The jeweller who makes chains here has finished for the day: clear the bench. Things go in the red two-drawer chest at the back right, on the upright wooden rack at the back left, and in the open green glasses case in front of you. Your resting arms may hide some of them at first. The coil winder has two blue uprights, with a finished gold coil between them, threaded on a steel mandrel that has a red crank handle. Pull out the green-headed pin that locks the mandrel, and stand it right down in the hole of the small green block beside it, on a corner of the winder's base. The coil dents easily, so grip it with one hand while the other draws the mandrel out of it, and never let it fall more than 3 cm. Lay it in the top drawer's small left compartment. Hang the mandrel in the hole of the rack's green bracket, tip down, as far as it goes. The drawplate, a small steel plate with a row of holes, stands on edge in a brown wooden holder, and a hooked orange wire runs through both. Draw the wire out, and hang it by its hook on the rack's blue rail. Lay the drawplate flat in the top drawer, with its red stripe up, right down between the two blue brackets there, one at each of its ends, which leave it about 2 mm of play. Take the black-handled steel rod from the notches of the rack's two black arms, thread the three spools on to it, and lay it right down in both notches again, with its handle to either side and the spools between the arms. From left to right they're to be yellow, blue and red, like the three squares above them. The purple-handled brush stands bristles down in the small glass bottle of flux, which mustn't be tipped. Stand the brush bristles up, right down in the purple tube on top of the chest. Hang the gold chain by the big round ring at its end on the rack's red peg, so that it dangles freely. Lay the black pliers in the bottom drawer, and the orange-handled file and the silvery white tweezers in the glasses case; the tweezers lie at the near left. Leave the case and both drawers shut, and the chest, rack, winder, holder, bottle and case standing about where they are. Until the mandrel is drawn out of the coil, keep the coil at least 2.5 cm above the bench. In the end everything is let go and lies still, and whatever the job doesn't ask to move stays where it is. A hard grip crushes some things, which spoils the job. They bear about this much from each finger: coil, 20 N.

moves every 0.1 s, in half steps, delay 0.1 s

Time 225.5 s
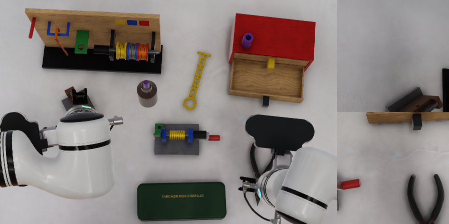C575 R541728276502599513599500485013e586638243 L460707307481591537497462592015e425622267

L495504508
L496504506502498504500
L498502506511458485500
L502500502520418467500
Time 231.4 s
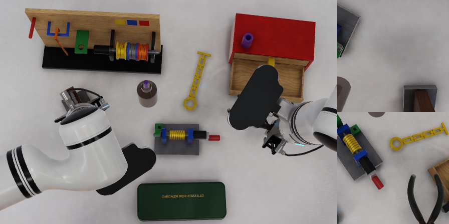C575 R545713300496598518541485590013e590618256 L458715310479590538413500451005e428637257

R517498563506472498490e490498507
R517500573506482500490
R505500548504488502490
R504498550504488502490
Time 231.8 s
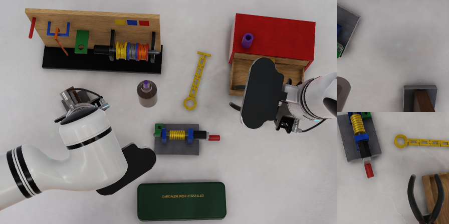C575 R548712312495598521524481595013e588616258 L458715310479590538413500451005e428637257

R508500560504482502490
R511498571506482502490
R505500548504488502490
R500518522
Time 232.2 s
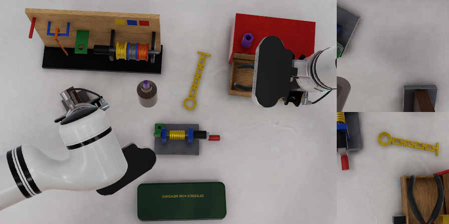C575 R551713325491597524512477597013e584616260 L458715310479590538413500451005e428637257

R498536506
R498526500
R496516500
R498514502
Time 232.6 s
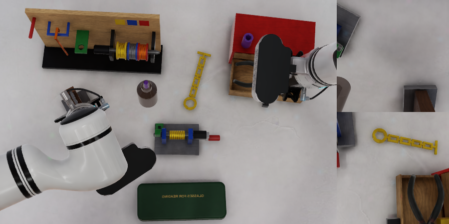C575 R551717325491597524512477597013e581618261 L458715310479590538413500451005e428637257

R502516504
R504516504
R508516505
R506514506
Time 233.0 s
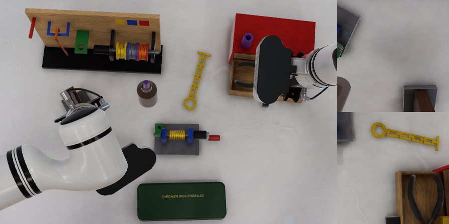C575 R553720326491597524512477597013e579620261 L458715310479590538413500451005e428637257

R504508504
R498508500
R498512500
R498510500
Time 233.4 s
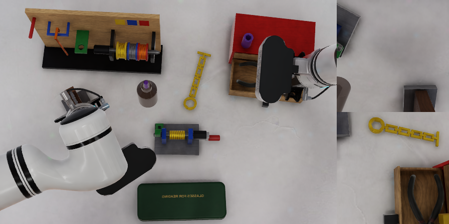C575 R553722327491597524512478597013e577621261 L458715310479590538413500451005e428637257

R494508502
R490508505
R490510503
R494506500
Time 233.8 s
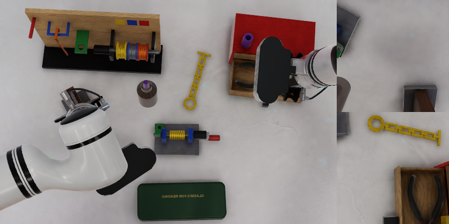C575 R553724327491597524512477597013e575621261 L458715310479590538413500451005e428637257

R496502500
hold
hold
hold
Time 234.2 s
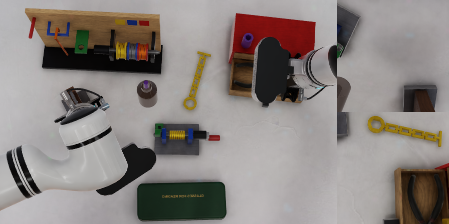C575 R552724327491597524512478597013e574622261 L458715310479590538413500451005e428637257

hold
R500500500500500500514
R500500500500500500507
R500500500500500500505
hold
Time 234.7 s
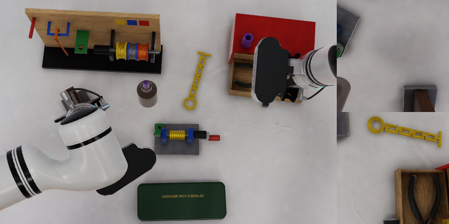C575 R552724327491597524512477597020e575622261 L458715310479590538413500451005e428637257

hold
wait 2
R502484496
R503466492
R513458491
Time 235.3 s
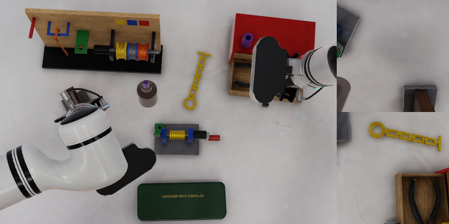C575 R550721327490597524512478597020e577620261 L458715310479590538413500451005e428637257

R519460491
R516476493497544508500
R512492497491588519500
R508500499490598523500
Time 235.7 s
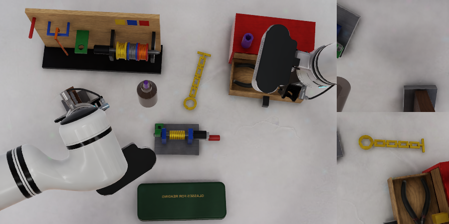C575 R552715326491597524553485583020e582618260 L458715310479590538413500451005e428637257

R504502500490600523500
R504504496490600523500e495522490
R504504496490598523500e495526488
R504506494490598523500
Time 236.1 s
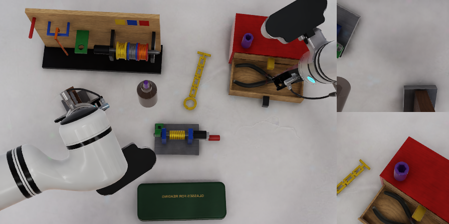C575 R553715326491597524597504522020e582621259 L458715310479590538413500451005e428637257

R502504494490600525500
R490508475507554510500
R481516455523512490500
R478518449525500486500
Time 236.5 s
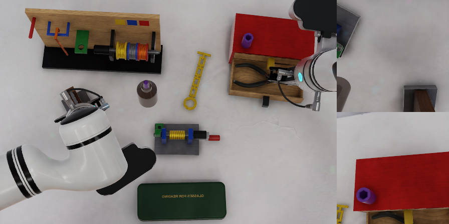C575 R549717320496594534599509487020e585627253 L458715310479590538413500451005e428637257

R487514461521500486500
R488512467517500489500
R492508478508500493500
R495506482506500496500
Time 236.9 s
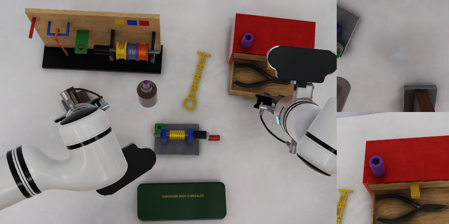C575 R547718315502590544599504487020e587633247 L458715310479590538413500451005e428637257

R495504486510500495500e496526476
R491508481508498495500e494528474
R493508482506500496500
R495506484506502498500
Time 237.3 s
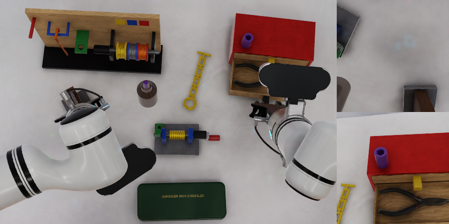C575 R546719313504587548599502488020e586637244 L458715310479590538413500451005e428637257

R495504486506502498500
R495504486506500496500
R495504488506500496500
R497504492
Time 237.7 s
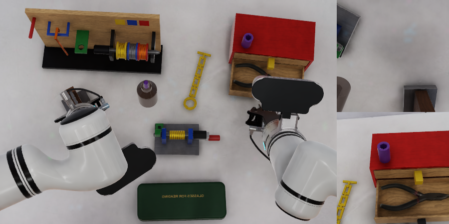C575 R544720310506585552599500487020e585639242 L458715310479590538413500451005e428637257

R500502496
hold
hold
hold
R503516514500500500514
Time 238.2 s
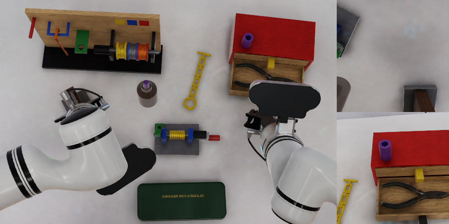C575 R545721311507585552599500487022e583640242 L458715310479590538413500451005e428637257

R504532528500500500514
R505522544500500502509
R500506554
R504496560
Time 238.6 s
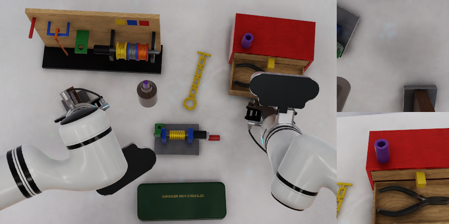C575 R546725319506585552599501487033e581639245 L458715310479590538413500451005e428637257

R504496554
R501496538
R500498530
R500498528
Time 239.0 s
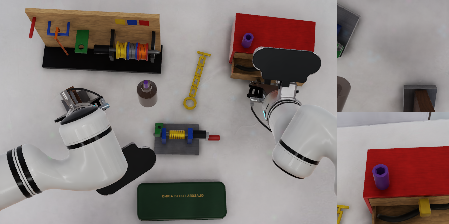C575 R547724326506585552599500487033e579636248 L458715310479590538413500451005e428637257

R500496526
R500498522
R499498518
R499498514
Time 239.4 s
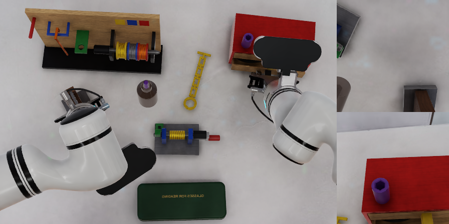C575 R547724330507585552599500487033e577635251 L458715310479590538413500451005e428637257

R499498514
R499498516
R499498516
R499498512
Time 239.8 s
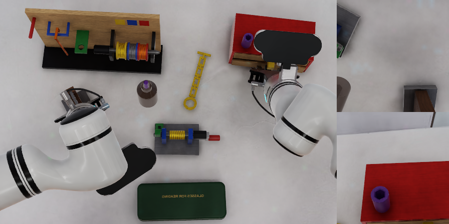C575 R548724333506585552599500487033e575634252 L458715310479590538413500451005e428637257

R496498506
R496498504
R498498502
R498496502
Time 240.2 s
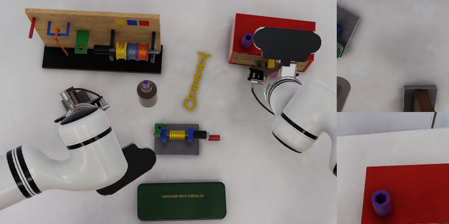C575 R548724333506585552599501487033e575634252 L458715310479590538413500451005e428637257

R498496502
hold
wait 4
R501486480
R497472458
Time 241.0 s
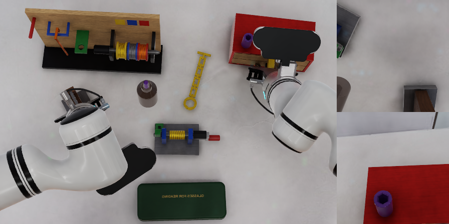C575 R546722331506585553599501487033e577633252 L458715310479590538413500451005e428637257

R500454470
R508436493
R504454506
R502486502
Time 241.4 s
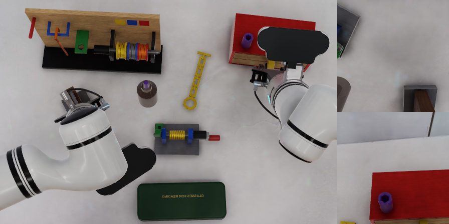C575 R547712330506584553599501487033e581632251 L458715310479590538413500451005e428637257

R500504494
R498502496
R498504496
R498504496
R498502496
R498502498
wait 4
R498510504
R499516510
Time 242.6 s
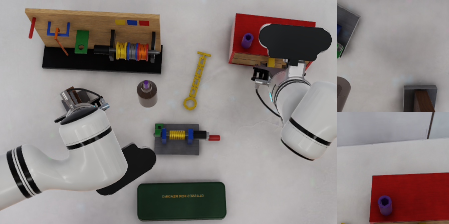C575 R547714330506585552599501487033e581632252 L458715310479590538413500451005e428637257

R499516510
R497512510
R499510508
R499510508
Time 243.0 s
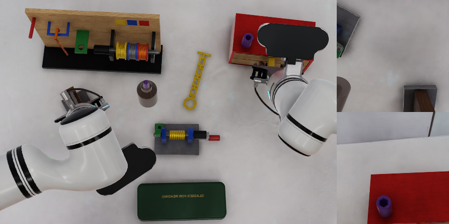C575 R547717331506585552599501487033e579632252 L458715310479590538413500451005e428637257

R498510506
R498510506
R498504506
hold
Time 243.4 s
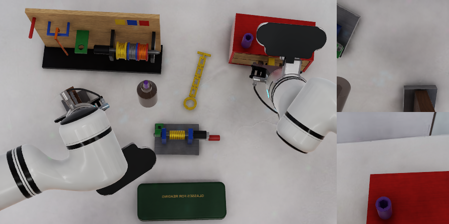C575 R547718332506585552599501487033e578633252 L458715310479590538413500451005e428637257

hold
hold
R500500500500500498467
R500500500500500498467
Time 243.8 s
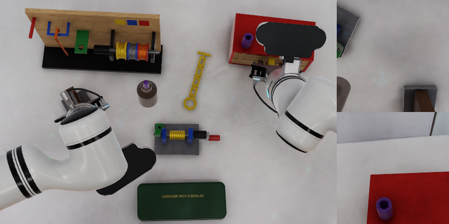C575 R547718332506585552599500487016e578633253 L458715310479590538413500451005e428637257

R500500500500500500479
R500500500500500500490
R500500500500500500489
R502500500500500500489
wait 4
R498500478
R495500456
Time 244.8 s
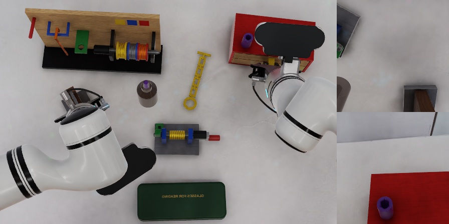C575 R547718331506585552599500487012e578633252 L458715310479590538413500451005e428637257

R498500470
R498500474
R496500466
R498500466
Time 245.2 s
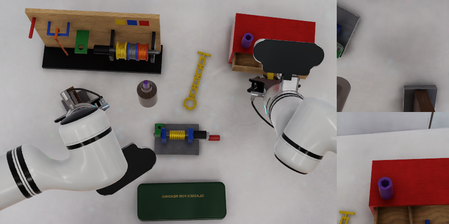C575 R546718323506585552599500487012e581635249 L458715310479590538413500451005e428637257

R499500482
R499500486
R499500482
R499500482
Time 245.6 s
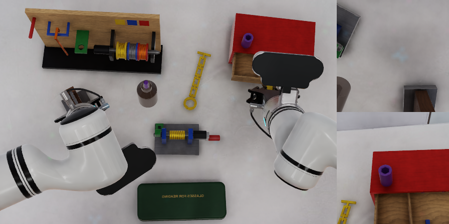C575 R545718319506585552599500487012e583636246 L458715310479590538413500451005e428637257

R499500486
R499500488
R499500486
R499500486
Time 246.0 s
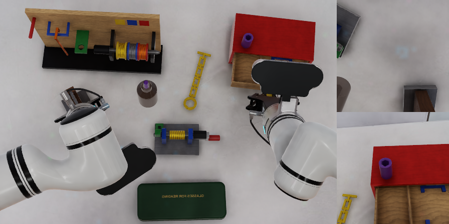C575 R545718317506585552599500487012e583637245 L458715310479590538413500451005e428637257

R499500492
hold
hold
hold
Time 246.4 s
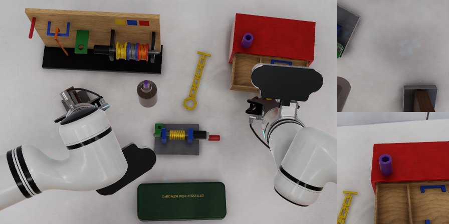C575 R545718316506585552599500487012e584637245 L458715310479590538413500451005e428637257

hold
R500500498500500500517 L500490500
R500500498500500500517 L500480500
R500500500500500500514 L500472502
L498472502
L498474502
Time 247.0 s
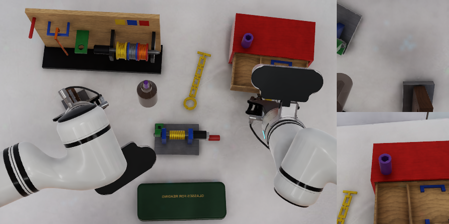C575 R545718316506585552599500487027e584637245 L458710310479590538413500451005e428635258

L498474502
R493474486498498504500 L500474502e495482514
R484448473497498510500 L500474502e495482514
R491458481499498508500 L498482502
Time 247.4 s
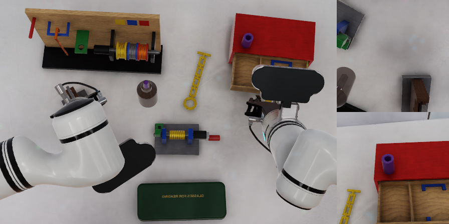C575 R542712313502586552599505489027e587636244 L458705310479590538412500452005e426632260

R485470487495496516500 L510472501498508494496
R469464484490492531500 L524456498491514489496
R461454489491492537500 L532466500489520487496
R465458486488492535500 L538486497489526483496
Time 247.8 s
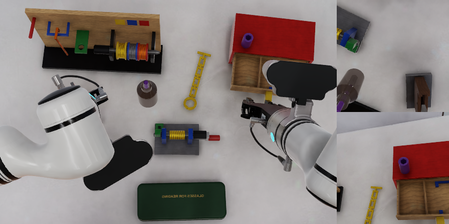C575 R535704309481587545597525494027e594632242 L464699310491594534407504463005e423629261

R461456487489490537500 L542496495489528481496
R461454489491492537500 L540496497491526481496
R463456489491494537500 L542496497490526479496
R461458487489492537500 L540496497490526479496
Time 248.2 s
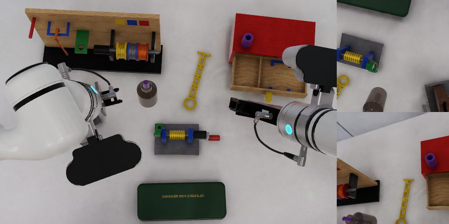C575 R527696307458583538589546498027e600628239 L472698309509596528403515481005e420628261

R461456487489492537500 L538496497492526478496
R459454489491494539500 L542496495494526478496
R477472494519464509500 L542496495496524476496
R496492498549436480500 L542496495496524476496
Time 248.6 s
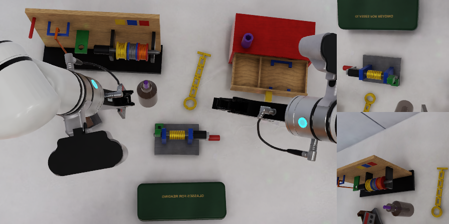C575 R520689304439573530579557522027e603626237 L482698307531593519405531502005e417627259

R498498500560428472500 L540496497498524476496
R500500502562430471500 L542494497498526476496
R500498500562428469500 L544494495500524474496
R500498500562428469500 L548494495500522474496
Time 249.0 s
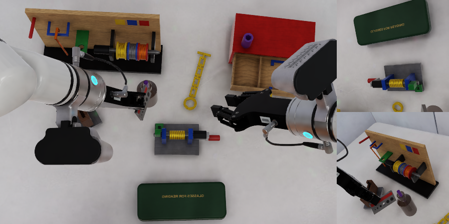C575 R520689304439573530563522575027e604625238 L489697307547587512413545519005e416629258

R500498502562428469500 L546496493500522474496
R500498500560428470500 L548494495504524472496
R498496500560428470500 L548492495504522472496
R498498502562428471500 L548494493504520472496
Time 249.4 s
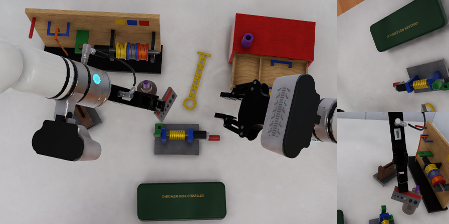C575 R520689304439573530512471595027e605623238 L497696306564577504427559535005e418631257

R500498502535458483500 L532494496503510482496
R502500500527466486500 L528496494501508484496
R500498500539454481500 L530494498505512482496
R500500500537456481500 L530494494503512482496
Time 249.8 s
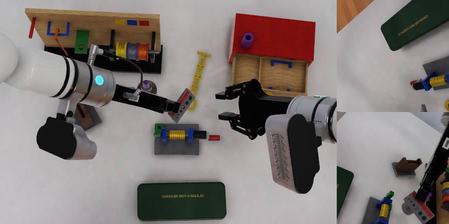C575 R520689304439573530470443577027e605622239 L504695305575566500441567545005e422634257

R500498502521476490500 L522494496501508490496
R500498502516482493500 L516496497501506492496
R500498500519478491500 L518494497503506490496
R500500500519478491500 L518496497501504490496
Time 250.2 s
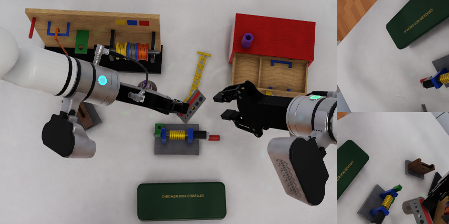C575 R520689304439573530456437564027e605622239 L506695305578562498446569548005e425634258

R500498500518480493500 L516496497501506492496
R500500500516482493500 L516496497501506492496
R502500502514484493500 L516494497501504492496
R500500500514482493500 L516494497501504492496
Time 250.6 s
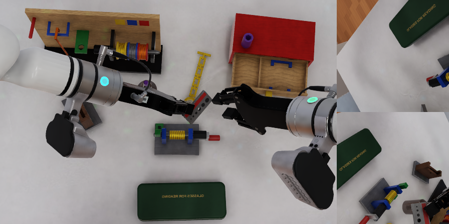C575 R520689304439573530443432546027e606621239 L509695305582558495453571551005e428634259

R500498502510488495500 L510496499502504494496
L506498500
L504496500
L504496498
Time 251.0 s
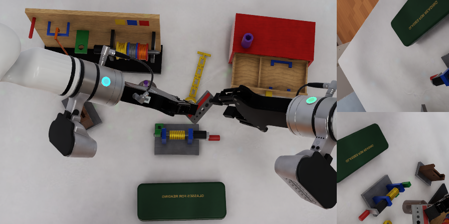C575 R520689305438573530440432543027e606621239 L510695304583556495454572552005e429634260

L504496498
hold
hold
hold
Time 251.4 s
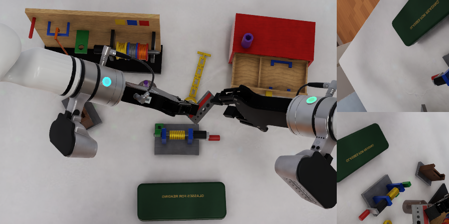C575 R520689305439573530440432542027e605622240 L510694304583556495455572552005e429634259

R492510503500500500509
R484520507500500500509
R480520507500500500506
R486510505
R488508505
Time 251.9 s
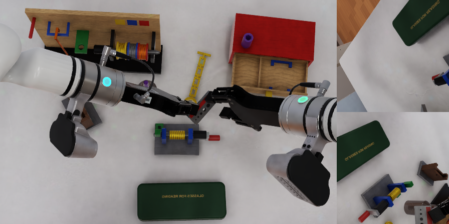C575 R517692306439573530440432542036e603623241 L510694304583556495455572552005e429634259

R490510505
R488510503
R488508503
R488508505
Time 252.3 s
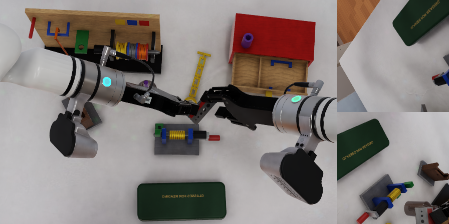C575 R516694306439573530440432542036e602624242 L510694304583556495455572552005e429634259

R488510505
R492506503
R494502500
hold
